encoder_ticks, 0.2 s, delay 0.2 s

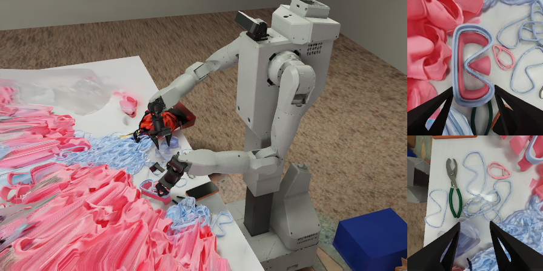R joints -33 -46 50 99 12 -28 77, 518 -141 115, -6 35 -93, 99 16 0, 57. L joints 9 0 -2 -94 -67 45 83, 587 133 68, 28 -32 -91, -74 -68 1, 77. Camera 875 1506 1325, -27 -78 -56, -94 33 0
1677,1524,2617,3174,2187,1729,2919,57,2148,2042,2021,979,1281,2563,2994,77

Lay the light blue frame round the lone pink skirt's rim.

1677,1524,2617,3174,2187,1729,2919,54,2146,2032,2029,983,1272,2553,2995,73
